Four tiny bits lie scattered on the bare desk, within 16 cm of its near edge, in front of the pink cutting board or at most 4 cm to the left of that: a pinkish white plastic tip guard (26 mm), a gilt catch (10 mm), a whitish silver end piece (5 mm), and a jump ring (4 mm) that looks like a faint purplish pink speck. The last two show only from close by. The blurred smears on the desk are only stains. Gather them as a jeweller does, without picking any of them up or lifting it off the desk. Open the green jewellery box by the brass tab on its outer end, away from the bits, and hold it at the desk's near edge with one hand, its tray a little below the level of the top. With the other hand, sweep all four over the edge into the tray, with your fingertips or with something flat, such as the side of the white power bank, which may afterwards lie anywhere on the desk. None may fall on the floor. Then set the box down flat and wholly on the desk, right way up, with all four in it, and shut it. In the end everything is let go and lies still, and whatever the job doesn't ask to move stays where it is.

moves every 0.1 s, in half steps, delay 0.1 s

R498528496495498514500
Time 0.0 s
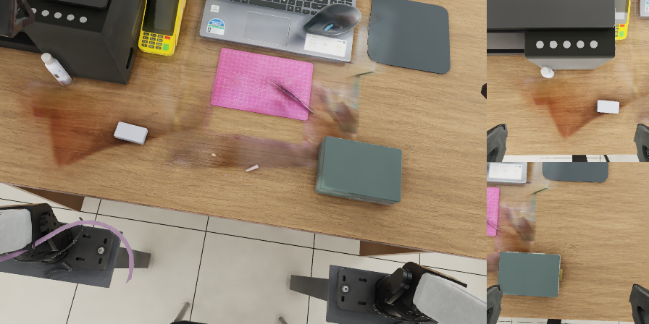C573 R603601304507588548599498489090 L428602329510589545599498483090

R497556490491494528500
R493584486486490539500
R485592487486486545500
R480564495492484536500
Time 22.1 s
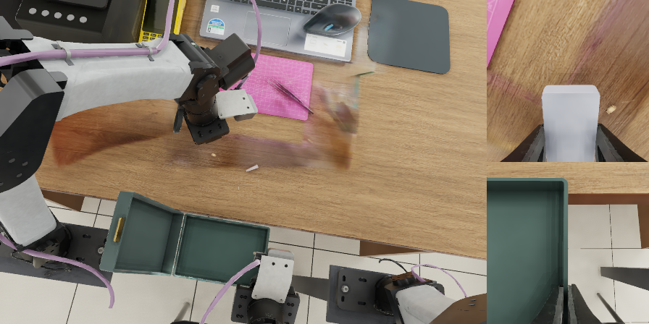C573 R524673246509581558599500484003 L498670315509600500535497406034

R502594498 L553504483500548500490
R504576506 L551504481500552500490
R497550512498502504498 L549504481498552500490
R495524518498504506498 L549504479498554500490
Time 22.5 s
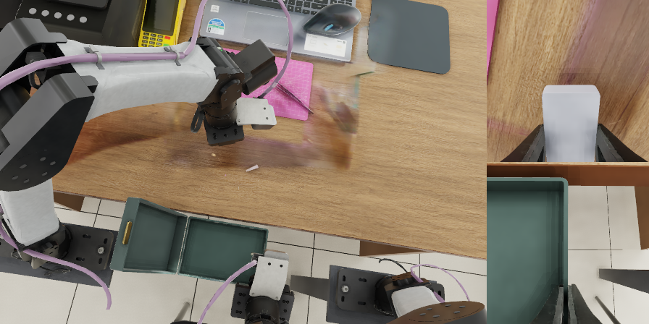C573 R525684247511581558599498484003 L507670314509600500513499401034

R499514526498506504498 L551502477496554500490
R505512520 L551504475496554500490
R509510515 L549504475496554500490
R513510511 L531504478494542500490
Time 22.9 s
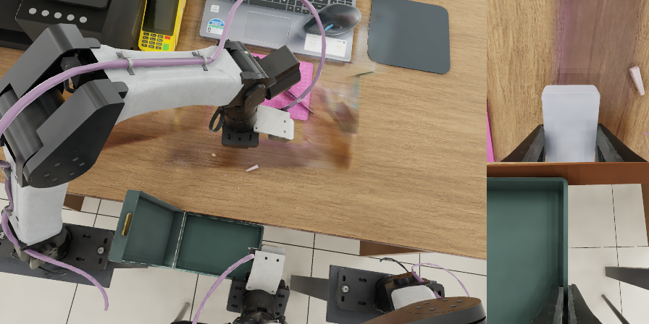C573 R523685249510582557598500483003 L516671312509600498489499401034

R513508511 L527508479494538502490
R516508509 L523510481494534502490
R516508509 L525510481494532500490
R514506509 L515516479494524500490
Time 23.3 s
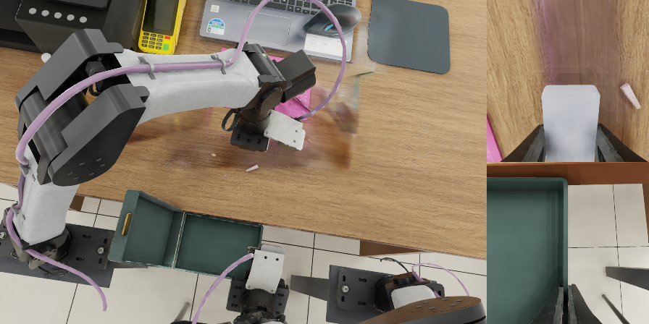C573 R523685249509582557599501483003 L521672311508600497474499404034

R514504509 L507518482494516500490
R512502507 L503520486494510500490
R512502507 L503522488494508498490
R510502505 L505524488496506498490
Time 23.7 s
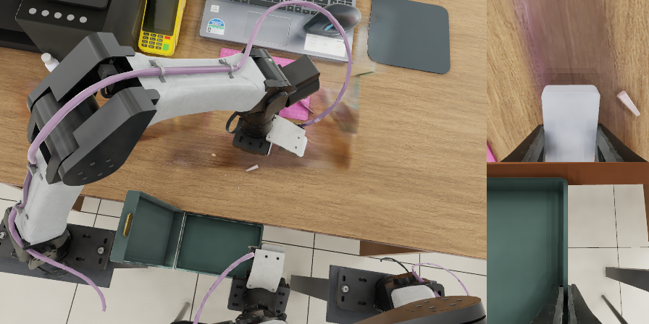C573 R523686249509582557599500484003 L521674311507600496469498405034

R510500505 L505524488496506498490
R510500505 L501524486494506498490
R510500505 L497520486494506500490
R510500505 L497518484494506500490
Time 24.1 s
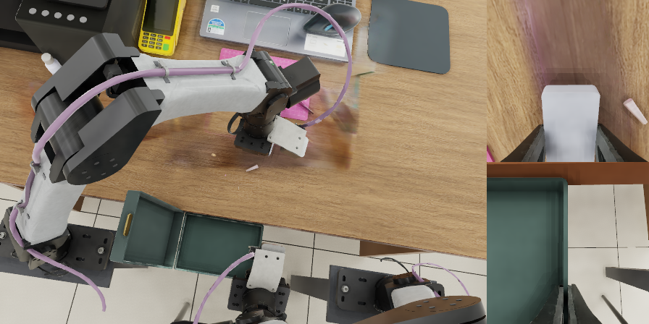C573 R523686249509582557599501484003 L522675311508600497469499405034

R510500505 L495516484494506500490
R510500505 L495516484494506500490
R510500505 L495516484494506500490
R508500502 L497512486494504500490
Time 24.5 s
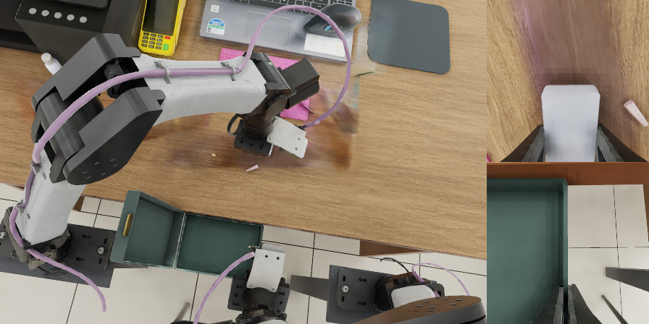C573 R523686249509582557599500484003 L522676310508600495468498405034

R508500502 L501506490
R510500503 L500504494
R508500502
R508500502
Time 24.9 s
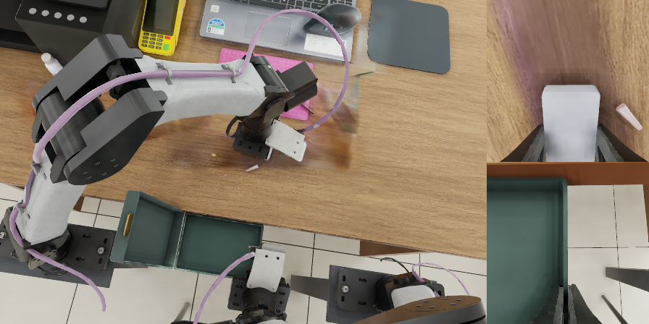C573 R523686249509582557599500484003 L522677309508599494467497406034

R508500502
R508500502
R508500502 L502492502500500502514
R508500502 L504486504
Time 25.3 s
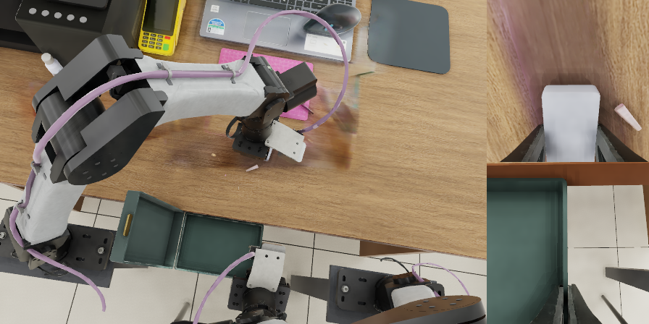C573 R523686250509582557599500484003 L522677309508599493467496406036

R508500502 L499484484500502500500
R508500502 L496480466502504500490
R508500502 L487484441502506500490
R508500502 L482478429502506498494
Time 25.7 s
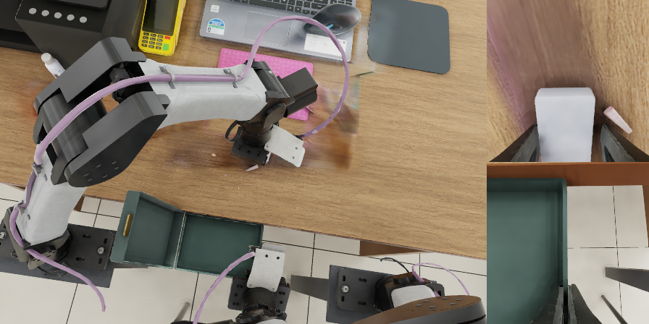C573 R523686250509582557599500483003 L521678304506600493464495407037

R508500502 L476476423
R508500502 L476478427502496494500
R508500502 L478478429502490494500
R508500502 L480478429502486492500
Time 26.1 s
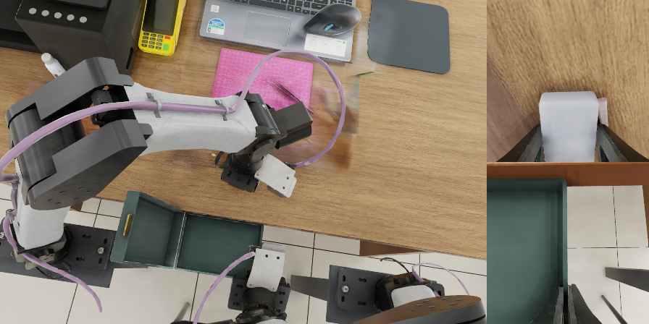C573 R523686250509582557599500483003 L514678290503600492460494409037

R508500502 L486478431504476492500
R508500502 L486478431504468492500
R508500502 L490478431504456492482
R508500502 L491478433506446492482
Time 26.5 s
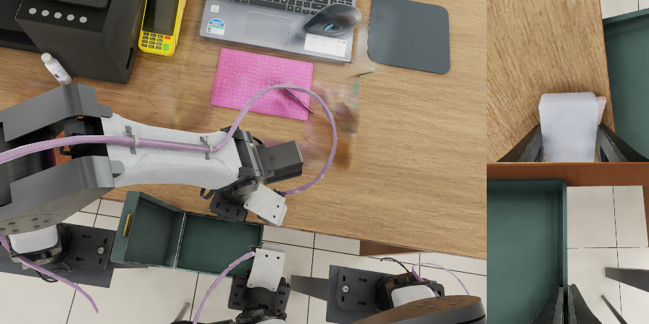C573 R523686250509582557599500483003 L510678276504600492467493406034

R508500502 L495458476506450492493
R508500502 L503434518507458490493
R506500502 L499438562507456490493
R506500502 L487450587506452492490
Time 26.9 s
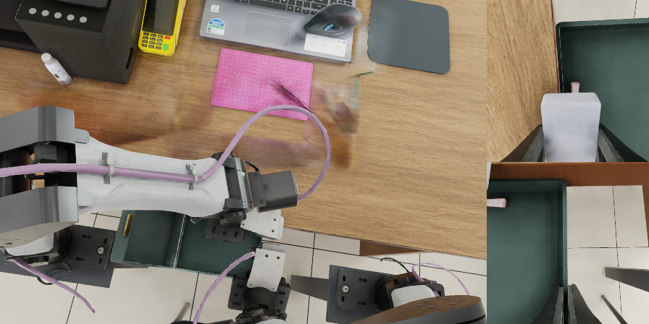C573 R524686250509582557599500483003 L508674272506600493485494401034

R506500502 L488464579506458494490
R506500502 L484470579506458496490
R506500502 L480472581508458496490
R506500502 L484472571508462494490
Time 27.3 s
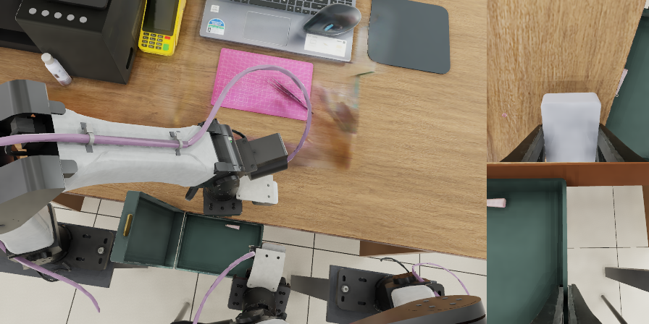C573 R524686250509582557599500483003 L505673283507600494505494400034

R506500502 L480472581508458494490
R506500502 L477472587508456496490
R506500502 L482474575508462496490
R506500502 L480474583510460497490
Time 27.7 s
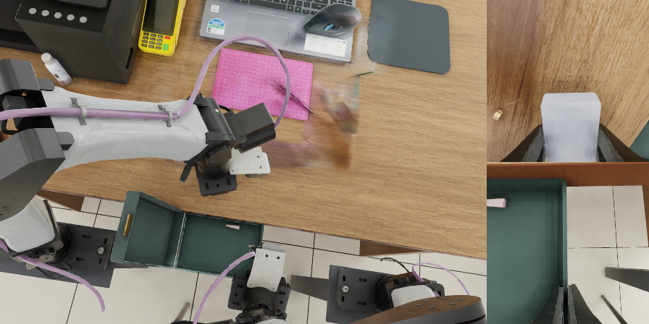C573 R524686250509582557599500483003 L500673294507600496525494403034

R506500502 L483474585510460497490
R506500502 L488474577510464497490
R506500502 L486478577508464496490
R506500502 L486486567508466498490
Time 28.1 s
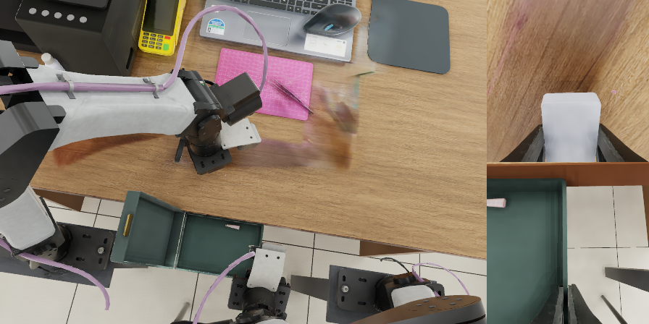C573 R524686250509582557599500483003 L497672304509600499540495408034

R506500502 L485492563506468500490
R506500502 L487492557506470500490
R506500502 L496490546508478500490
R506500502 L500494534508486500490
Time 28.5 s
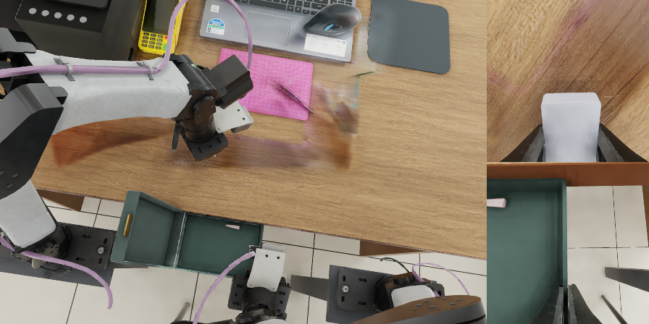C573 R524686250509582557599500483003 L495673309509600499550495414034

R506500502 L503500528508490498490
R506500502 L503504528508492498490
R506500502 L503506528508492498490
R506500502 L499510526508492500490
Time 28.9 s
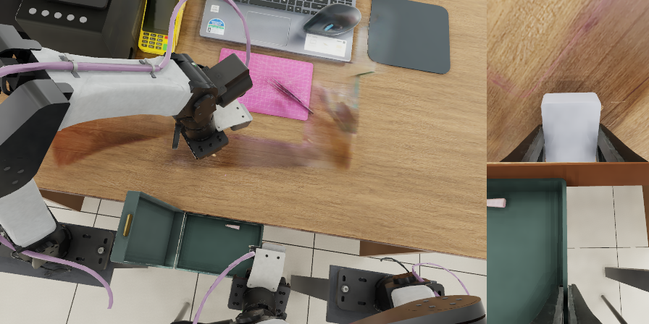C573 R524686250509582557599500483003 L495674310509600499551495414034

R506500502 L497512524506492500490
R506500502 L495510522506492500490
R506500502 L491504520506492500490
R506500502 L491500518506492502490
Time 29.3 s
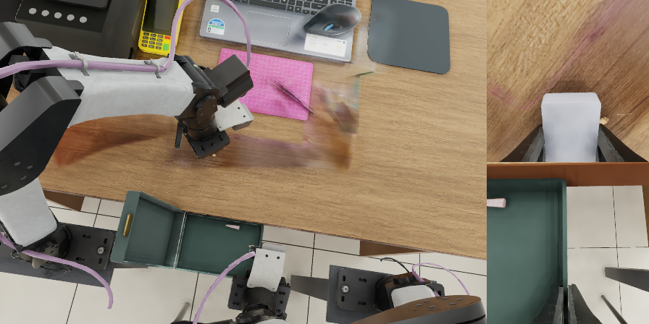C573 R524686250509582557599500483003 L496677311509600500551495414034

R506500502 L491498518506492502490
R506500502 L491496518506492502490
R506500502 L491496518506492502490
R506500502 L493496516506494502490
R506500502 L495496512504496500490
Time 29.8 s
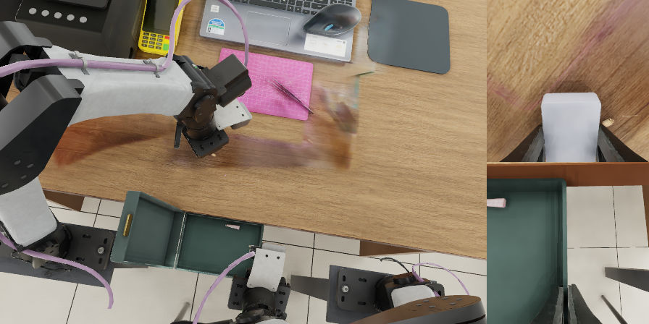C573 R524686250509582557599500483003 L495677312509600501553496415034

R506500502 L500496508
R506500502 L500496504
R506500502 L502496502
R506500502
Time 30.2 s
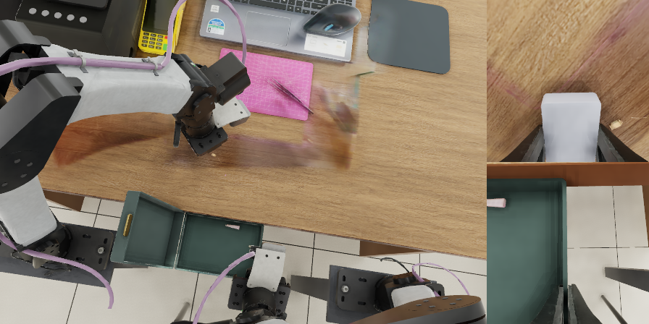C573 R524686250509582557599500483003 L495677313508600502554497416034

R506500502
R506500502
R506500502
R506500502 L502502500500500500514
R506500502 L502506500
R506500502 L502506500
R506500502 L500506500500500500490
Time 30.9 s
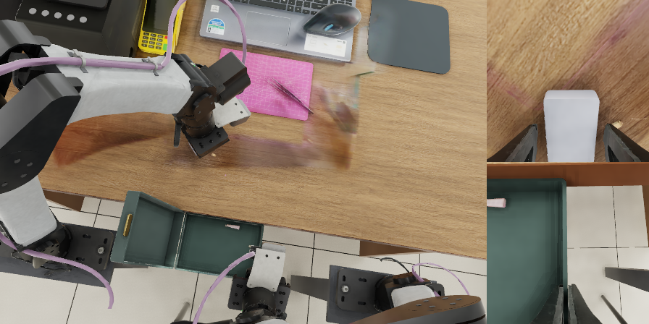C573 R524686250509582557599500483003 L495677313509600502554497416047

R506500502 L498506498500500500489
R506500502 L498508496500500502494
R506500502 L496508496
R506500502 L496506496
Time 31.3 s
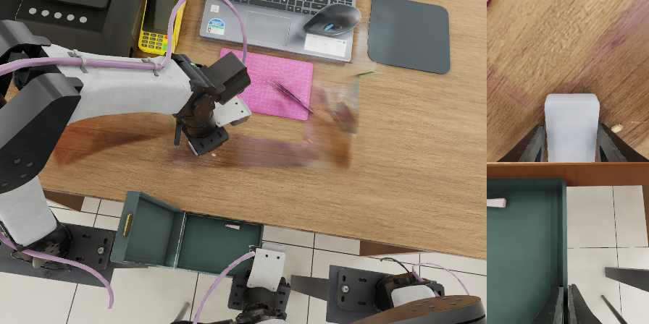C573 R524686250509582557599500483003 L495677313510599503554497416036

R506500502 L496506496
R506500502 L496506496
R506500502 L498506496
R506500502 L498504498
R506500502 L498504498
R506500502 L498504498
R506500502
R506500502
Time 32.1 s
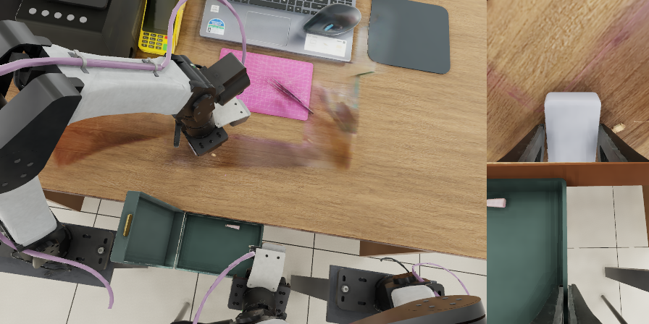C573 R524686250509582557599500483003 L495677313509600503555498416036

R506500502
R506500502
R506500502
R506500502 L502494502
R506500502 L504488502
R506500502 L517486489500496500500
R506500502 L531486476500490498500
R506500502 L544486456500498498500
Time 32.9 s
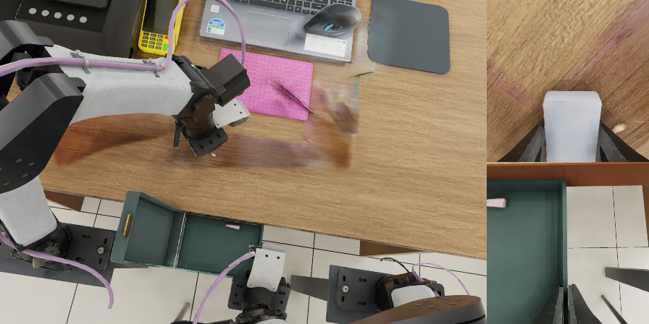C573 R524686250509582557599500483003 L495677312508600503556498417036

R506500502 L553486445500508496500
R506500502 L551484441500518496500
R506500502 L547484438502524496500
R506500502 L543482436502528496500
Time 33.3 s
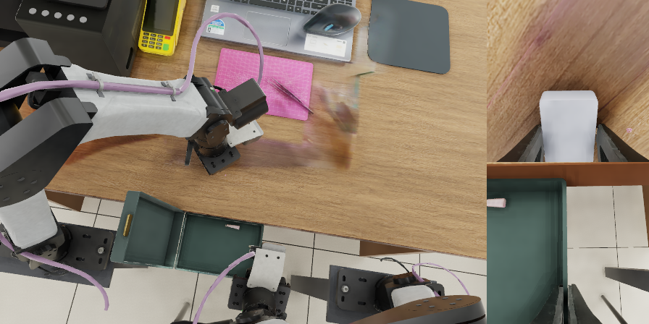C573 R524686250509582557599500483003 L502677301508600502549498413036

R506500502 L540482432500532496500
R506500502 L534480430500534496500
R506500502 L528480427500538496500
R506500502 L522480429500542496500
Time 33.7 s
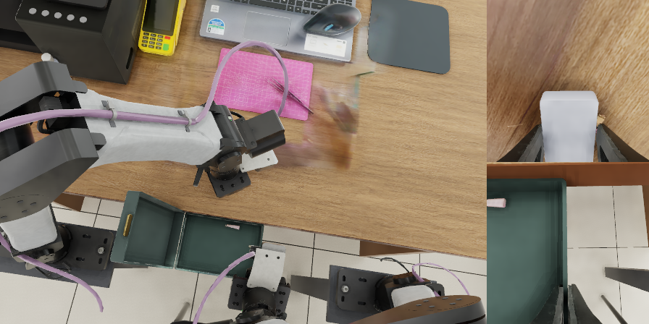C573 R524686250509582557599500483003 L507678290508600501534498406036

R506500502 L516480431500546496500
R506500502 L511478446500548496500
R506500502 L508478456500550496500
R506500502 L507478446500546494482
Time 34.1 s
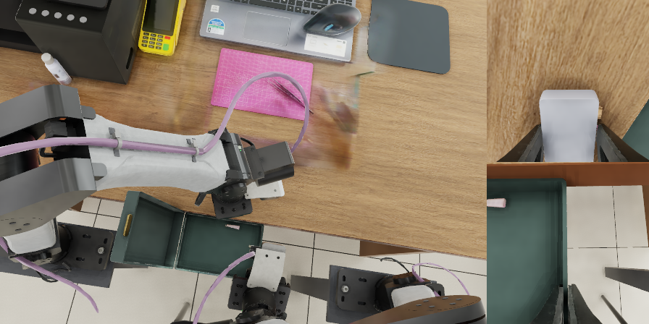C573 R524686250509582557599500483003 L509678281507600499514498401036

R506500502 L504480428498542494482
R506500502 L500458456498530494493
R506500502 L502434498498518494493
R506500502 L495438548498508494493
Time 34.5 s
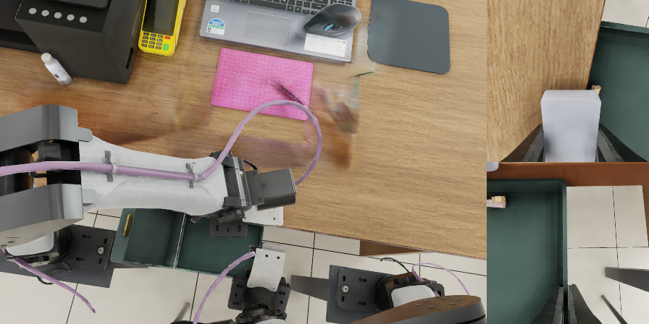C573 R524686250509582557599500483003 L507676274505600498497498400034

R506500502 L492446576498506492490
R506500502 L492460582498506492490
R506500502 L484466577498510492490
R506500502 L482466573499512490490
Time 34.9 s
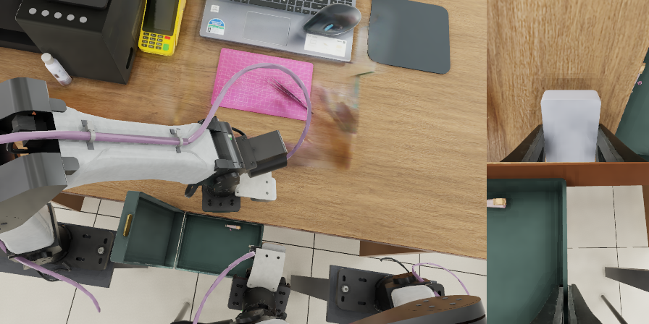C573 R524686250509582557599500483003 L503674287504600498501498400034

R506500502 L482466571499512490490
R506500502 L467466560499506490490
R506500502 L455468550501502488490
R506500502 L448468539501498488490
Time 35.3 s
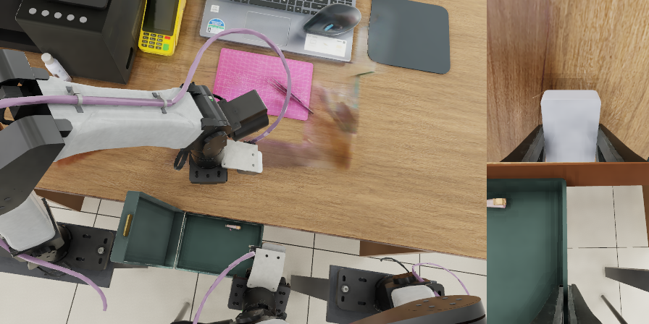C573 R524686250509582557599500483003 L496673298505600498503497400034

R506500502 L435474527501494490490
R506500502 L433478520501494490490
R506500502 L433482516501492490490
R506500502 L433482516501492490490
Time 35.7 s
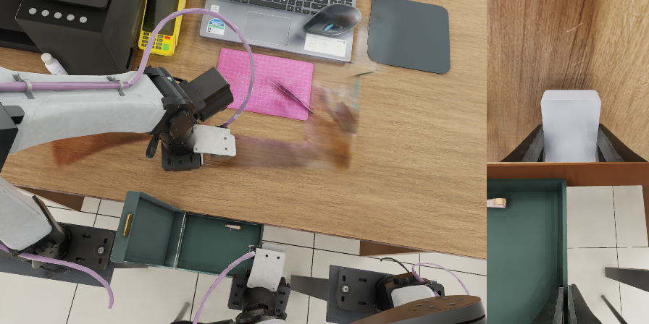C573 R524686250509582557599500483003 L482672302505600497511497401034

R506500502 L435482519503492488490
R506500502 L435482519503492488490
R506500502 L433482518503492488490
R506500502 L433484520503492490490
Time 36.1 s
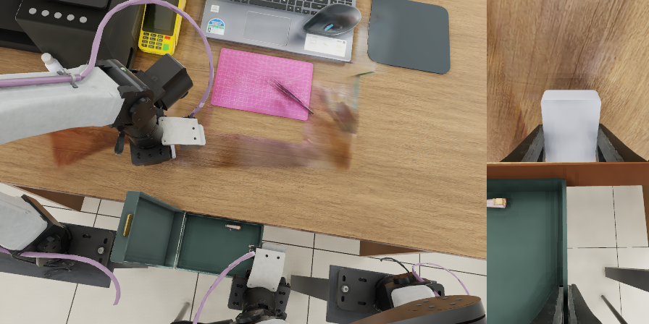C573 R524686250509582557599500483003 L468672305506600498521497402034

R506500502 L437486519503494490490
R506500502 L461486510503500490490
R506500502 L472492507503502490490
R506500502 L478496507503502490490
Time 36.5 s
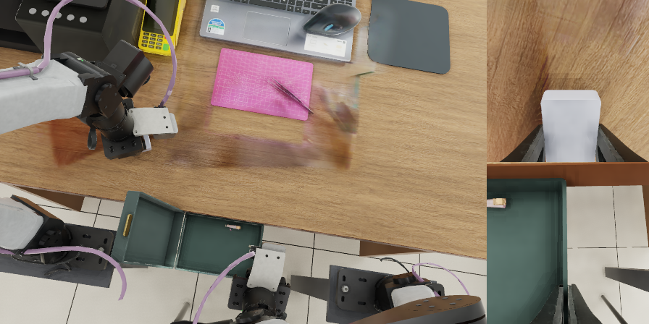C573 R524686250509582557599500483003 L458672307506600498527497404034

R506500502 L476498509503500490490
R506500502 L479498511504500492490
R506500502 L493500510507504490490
R506500502 L504502508507506490490
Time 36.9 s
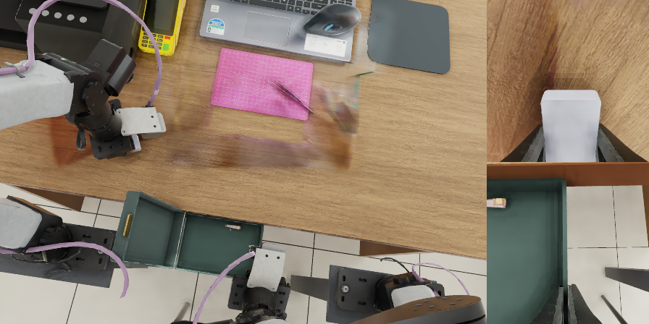C573 R524686250509582557599500483003 L453674308506600497531496405034

R506500502 L510504509507506490490
R506500502 L512504509505506490490
R506500502 L512508509504506492490
R506500502 L510512507502504492490
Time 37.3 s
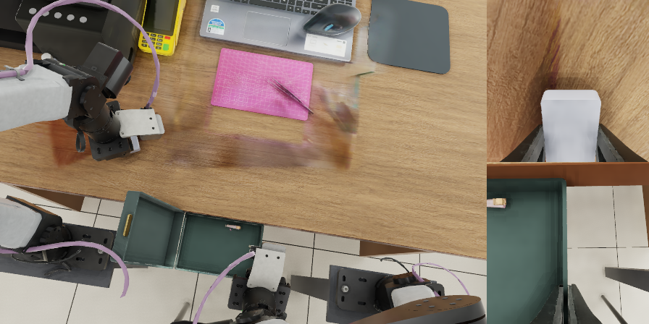C573 R524686250509582557599500483003 L453676308507600499529497404034

R506500502 L510508505500504492490
R506500502 L510502505500504492490
R506500502 L510496505502504492490
R506500502 L510494505502504492490
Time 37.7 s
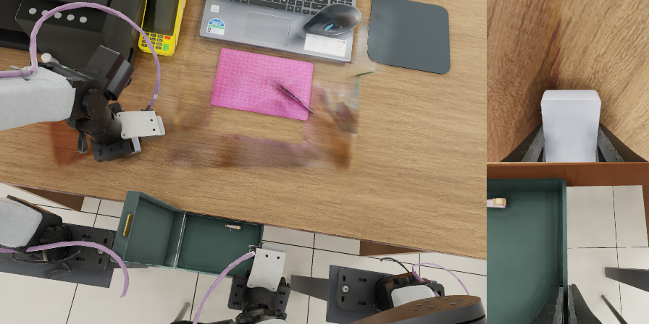C573 R524686250509582557599500483003 L453678308507600499529497404034

R506500502 L510494503500504492490
R506500502 L510494503500504494490
R506500502 L508494502500504494490
R506500502 L508494502
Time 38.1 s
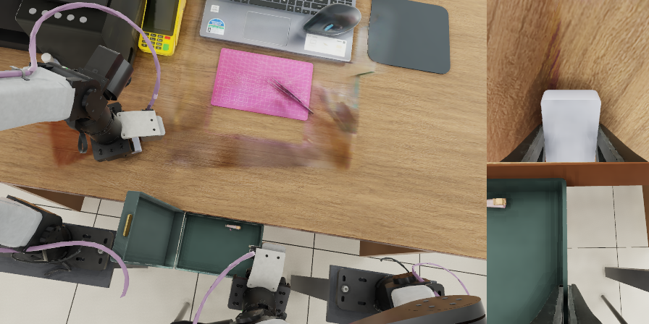C573 R524686250509582557599500483003 L453678308508600499528497404034

R506500502 L508494502
R506500502 L508494502
R506500502 L506496502
R506500502 L506496502
